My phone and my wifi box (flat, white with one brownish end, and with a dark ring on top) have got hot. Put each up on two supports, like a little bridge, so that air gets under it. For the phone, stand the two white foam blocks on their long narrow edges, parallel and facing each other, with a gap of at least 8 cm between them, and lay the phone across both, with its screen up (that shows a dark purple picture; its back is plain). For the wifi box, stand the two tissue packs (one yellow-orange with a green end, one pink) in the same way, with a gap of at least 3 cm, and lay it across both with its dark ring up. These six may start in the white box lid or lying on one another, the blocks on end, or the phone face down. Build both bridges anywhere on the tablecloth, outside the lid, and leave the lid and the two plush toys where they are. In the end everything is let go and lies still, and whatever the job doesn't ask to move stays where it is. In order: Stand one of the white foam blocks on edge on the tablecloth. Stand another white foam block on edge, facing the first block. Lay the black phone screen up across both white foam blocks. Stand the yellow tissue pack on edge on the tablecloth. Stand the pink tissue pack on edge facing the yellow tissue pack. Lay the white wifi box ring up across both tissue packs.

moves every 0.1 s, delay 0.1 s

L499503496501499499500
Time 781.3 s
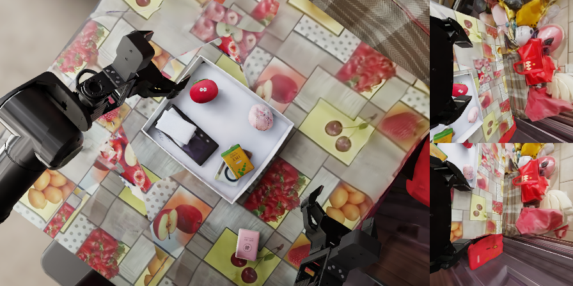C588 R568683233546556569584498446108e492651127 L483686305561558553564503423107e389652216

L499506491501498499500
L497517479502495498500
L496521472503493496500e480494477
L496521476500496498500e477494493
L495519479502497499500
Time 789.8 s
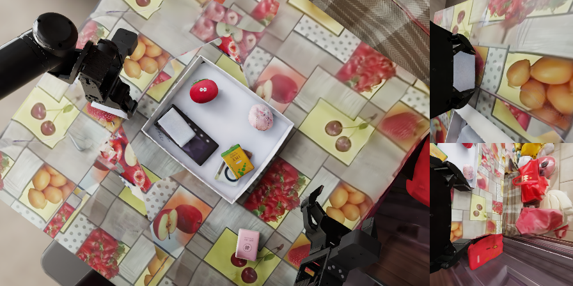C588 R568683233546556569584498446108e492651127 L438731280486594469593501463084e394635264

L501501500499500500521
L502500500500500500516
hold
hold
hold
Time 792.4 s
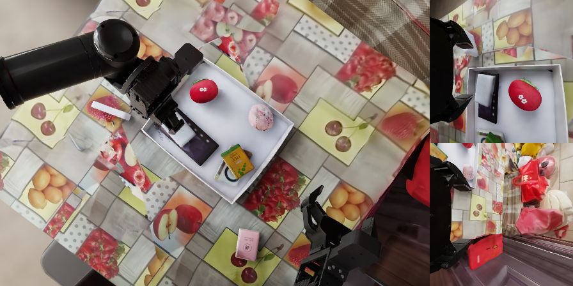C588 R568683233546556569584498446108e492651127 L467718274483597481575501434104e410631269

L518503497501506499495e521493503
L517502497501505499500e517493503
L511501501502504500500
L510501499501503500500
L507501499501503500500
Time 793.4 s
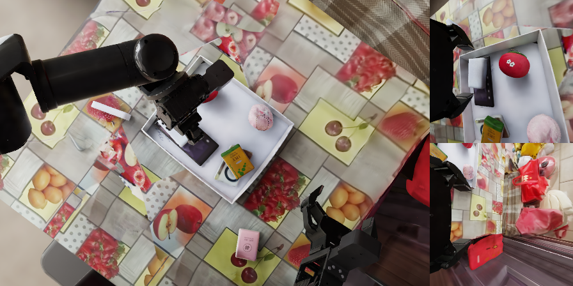C588 R568683233546556569584498446108e492651127 L479720270482597487565501424100e424629268

L502500501
L499500502
hold
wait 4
L499504500
L498509498
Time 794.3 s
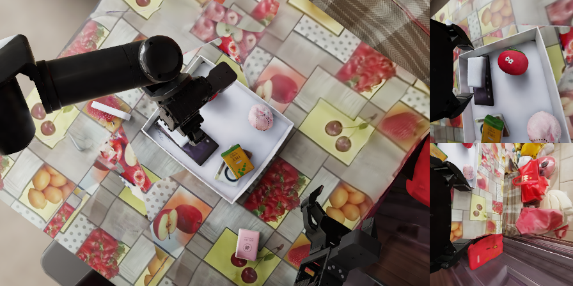C588 R568683233546556569584498446108e492651127 L480720270482598487564502424100e425629267

L498514496
L498517494
L498516495
L499515495
L500512496
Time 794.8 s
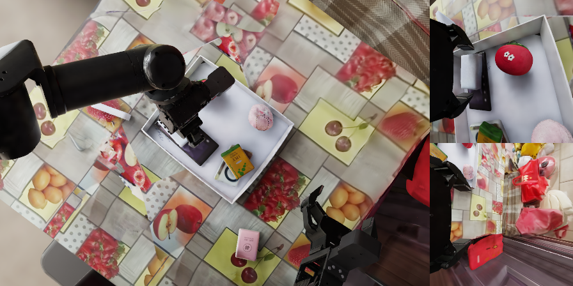C588 R568683233546556569584498446108e492651127 L479727269482598487565501424100e427629266

L501509497
L501504499500500500475
L501501499500500500475
L501500500500500500482
L500501499500500500491
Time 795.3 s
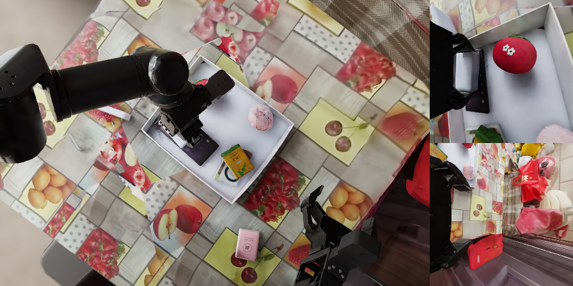C588 R568683233546556569584498446108e492651127 L479730268482598487565502424084e429630265

L500501499500500500491
L500501499500500500491
L500491499
L500482499
L501477501
L501477500
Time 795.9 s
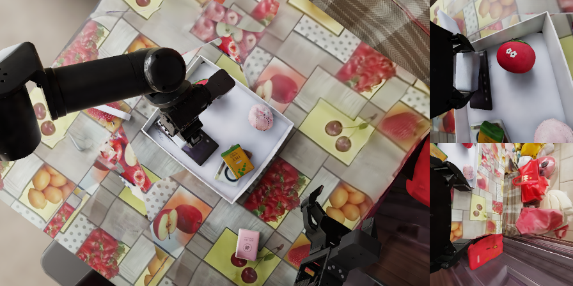C588 R568683233546556569584498446108e492651127 L479724268481597487565502424084e426630266

L501486500
L501496500
hold
hold
L497498500502499498490
L494497500504498497490
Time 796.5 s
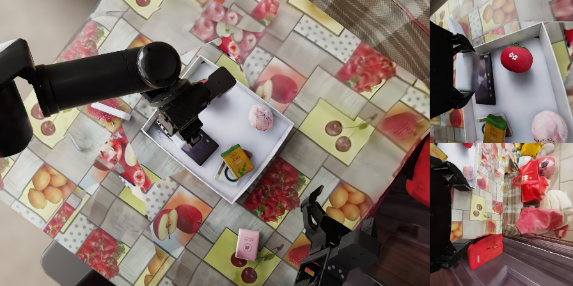C588 R568683233546556569584498446108e492651127 L479721268483598488565502424084e421630267

L487496496508498494490
L484494494512497491490
L480493491513496490490
L480492490513496489490
L479492490514497489490
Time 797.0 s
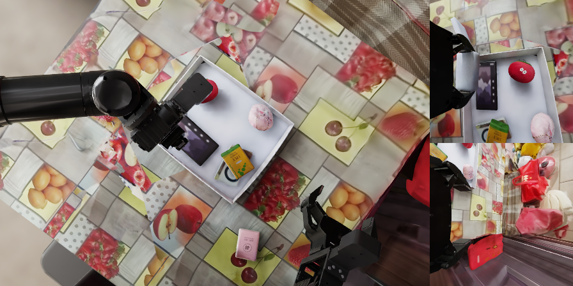C588 R568683233546556569584498446108e492651127 L471717268498599510571508430084e396634265

L479492489513497489490e452495491
L479494488513497490490e457493489
L477496488514497490490
L477500485513496490490
L475502486512496491490
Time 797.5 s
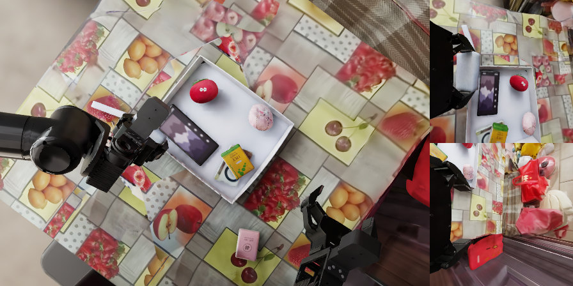C588 R568683233546556569584498446108e492651127 L462714266515592536578512438084e375632260

L475503486512497491490
L474503487513496491490
L474503486512496491490
L474504487512496491490
L473506489513496491490
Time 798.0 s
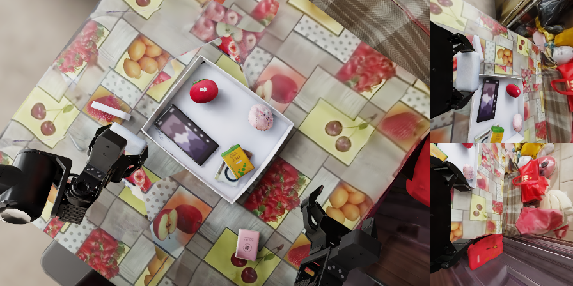C588 R568683233546556569584498446108e492651127 L451712263528574561585511448085e363631249

L474507488513496492490
L474509488513496492490
L475510490514496491490e497512463
L474512490514495492490e501515460
L473512492513494492490
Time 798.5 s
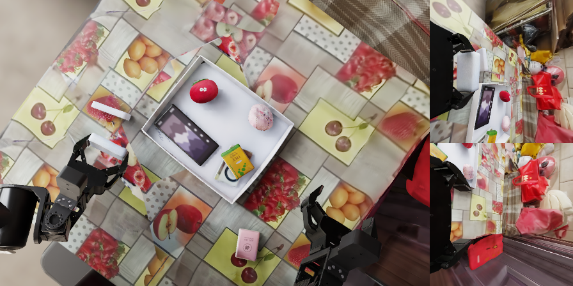C588 R568683233546556569584498446108e492651127 L440713260535548580590506457085e359635235

L475511494514495492490
L477511495513496492490
L485509498507497496490
L490511500504498499490
L494511500505499498490
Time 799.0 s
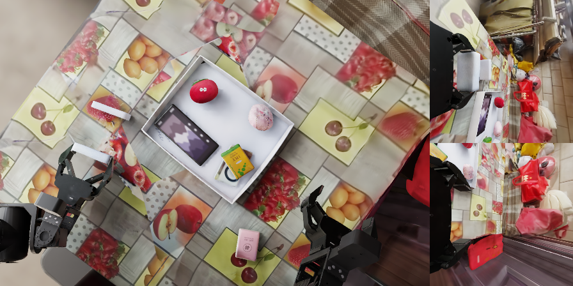C588 R568683233546556569584498446108e492651127 L430718257534527590593501464085e366643220

L496512499504499498490
L498507501
L500506502
L501506501
L501507501
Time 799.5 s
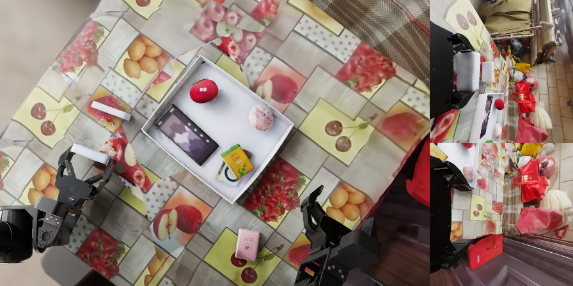C588 R568683233546556569584498446108e492651127 L429722257534522591594500465085e374647215

L501508501
L501505501
L501503500
L501504500
L502503499500500500519
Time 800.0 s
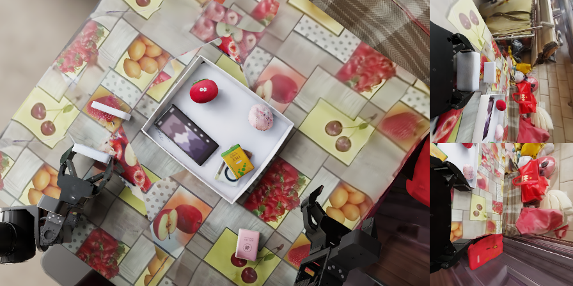C588 R568683233546556569584498446108e492651127 L428725257534522591594500465085e378648213

L502501499500500500519
L501500500500500500515
L501500500500500500505
hold
hold
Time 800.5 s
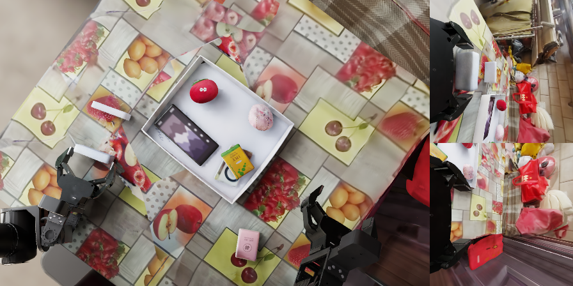C588 R568683233546556569584498446108e492651127 L429725257534522592594500465103e376648214

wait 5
L499495496500501501500
L498489492
L497481490499504503500
L500476490498508505500
L504476495498512508500
L509479498497514510500e462472528
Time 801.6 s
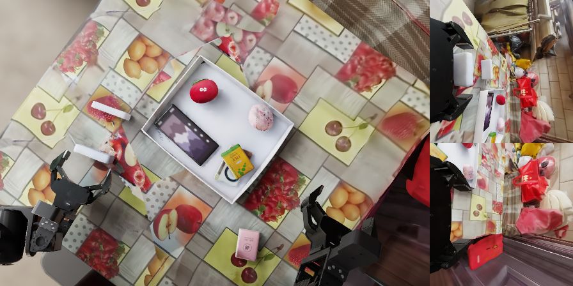C588 R568683233546556569584498446108e492651127 L430716253541527587589509455103e363640222

L512480502497515510500e468471530
L511480503497515510500
L515485505497515511495
L518490503497515511495
L522494505497515510494
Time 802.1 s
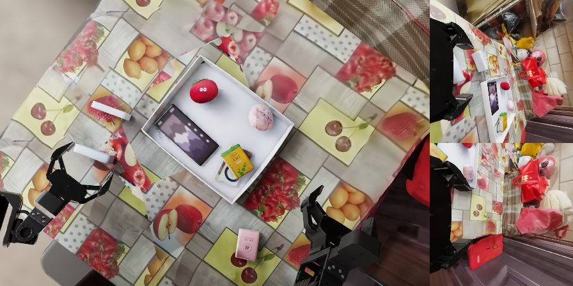C588 R568683233546556569584498446108e492651127 L437709254556542571570523432099e352627238

L523497507497516510500
L524497508497516510500
L524497508498515511500
L524497508498515511500
L525496509498515510500
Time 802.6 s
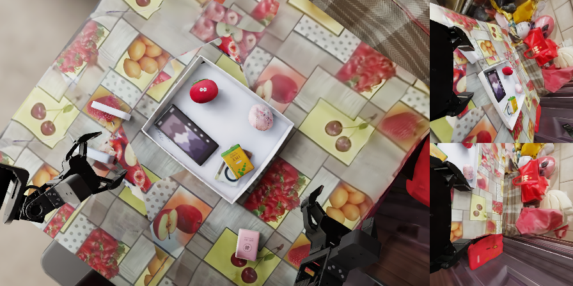C588 R568683233546556569584498446108e492651127 L447710256563557553544529415097e352621250

L525496511498515510500
L525496511498515510500
L525495512499515510494
L525495512499515510494
L526495511498515510494
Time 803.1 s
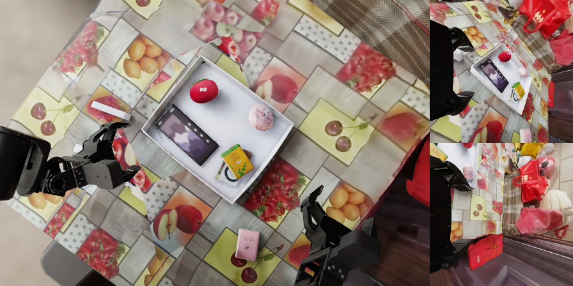C588 R568683233546556569584498446108e492651127 L458710259561573531511531405093e358619259

L527496511498515510500
L527496511498515510500
L525496510498515510500
L524498511498515510500
L524499510498515510500
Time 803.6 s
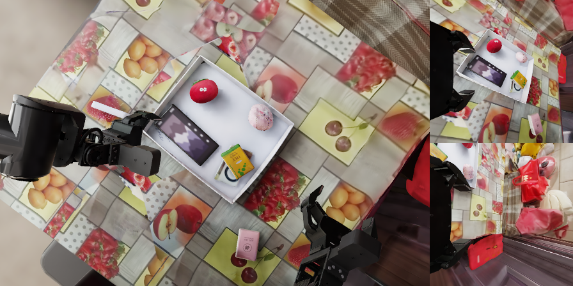C588 R568683233546556569584498446108e492651127 L470710262550586510478524406089e371622267

L521504509499515510495
L518509508499515511495
L512515507498514511495
L510515507499512509500
L505513506499509507500
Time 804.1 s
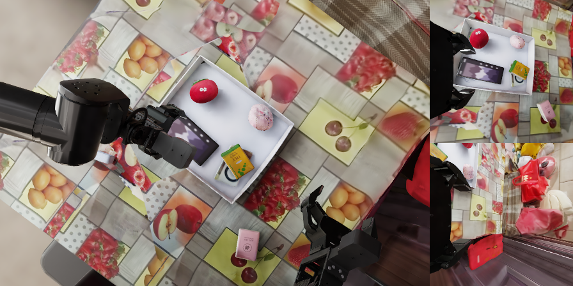C588 R568683233546556569584498446108e492651127 L479714264533594495449513415084e389623274

L505510503499507506500
L503510504499506506500
L504508502499506505500
L502507504500505504500
L503507502499505503500e510503499
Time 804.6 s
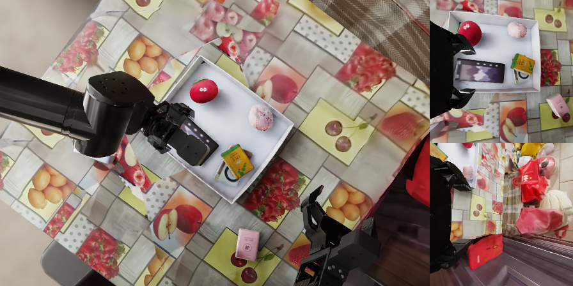C588 R568683233546556569584498446108e492651127 L481719265523597489437506422084e399623276

L502507502499505504500
L502507501499504504500
L502505502500503503500
L500502502
hold
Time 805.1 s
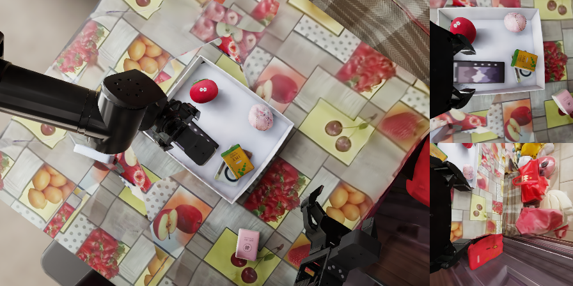C588 R568683233546556569584498446108e492651127 L483722266516598487432502427084e404623276

hold
hold
L498509500
L498518500
L498521498
L499519498
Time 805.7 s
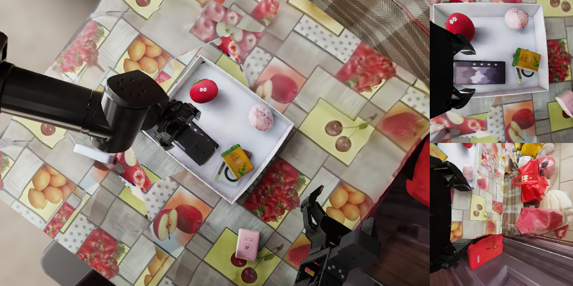C588 R568683233546556569584498446108e492651127 L483726266516598487431502427084e405624275

L500514500
L501510501
L502508502
L502508502
L500505501500499500473
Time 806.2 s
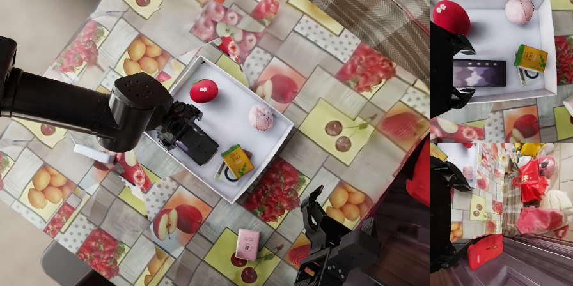C588 R568683233546556569584498446108e492651127 L484731266516598487431501427084e407627273

L500502500500499500473
L501500501500500499482
L500500500500500500486
L500500500500500500486
L500500500500500500486
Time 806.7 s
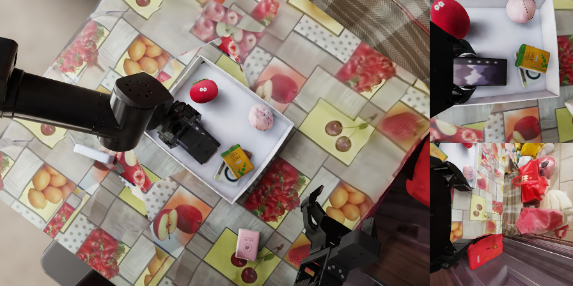C588 R568683233546556569584498446108e492651127 L484732267516598487432501427072e407627273

L500493500
L500485500
L501472501
L503462501
L504466501
L504475501
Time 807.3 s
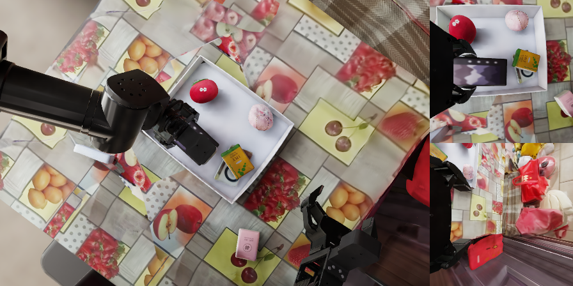C588 R568683233546556569584498446108e492651127 L483722266515598487432501427072e405623276

L501487501
L502494501
L501498501
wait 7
L496500500500503500490
L492499500500505500490
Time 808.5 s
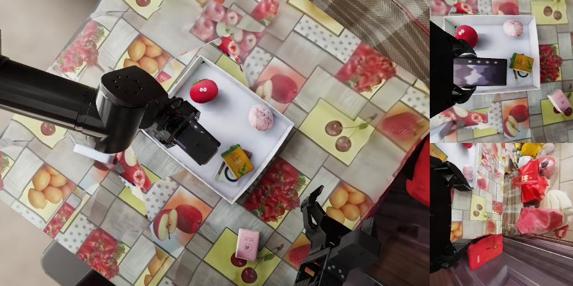C588 R568683233546556569584498446108e492651127 L483717267516598487431501428072e403621278

L482500500500511500490
L476499499500516500490
L471499501500517501490
L471499500500518501490
L470499501501519501490
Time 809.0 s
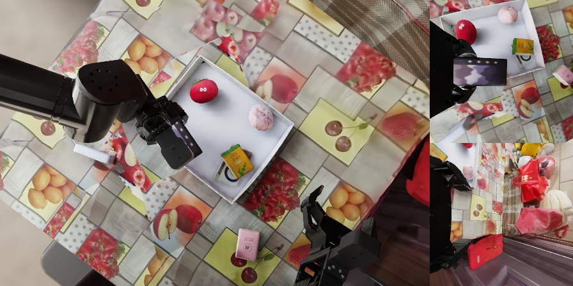C588 R568683233546556569584498446108e492651127 L474715267513598483416502446072e396615281

L469499500500519501490
L470499500500518500490
L470499501500518500490
L470499500500518501490
L470499502500518501490
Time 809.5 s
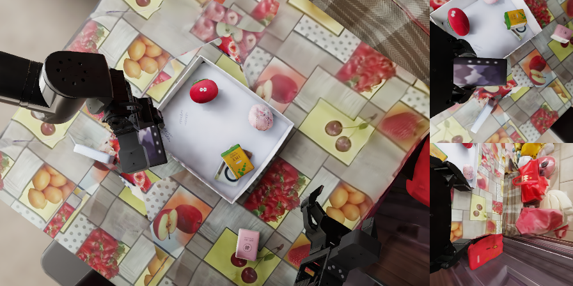C588 R568683233546556569584498446108e492651127 L458714266506598479402502482072e386608283

L470499502500518501490
L469499502501518501490
L470499501500518501490
L470499501500518501490
L471500503501517500490
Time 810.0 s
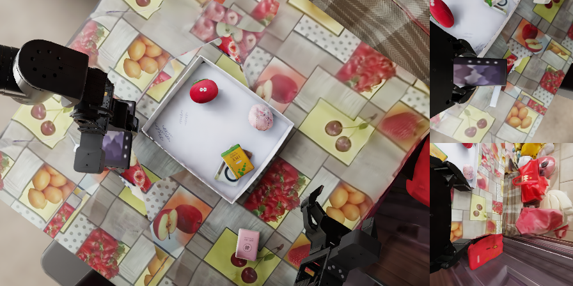C588 R568683233546556569584498446108e492651127 L443713267498598479402502517072e381603283

L474501501500515500490
L483501500500510501490
L490506501500506501490
L491510501500505500490e499506498
L492510500500504500490e499507497
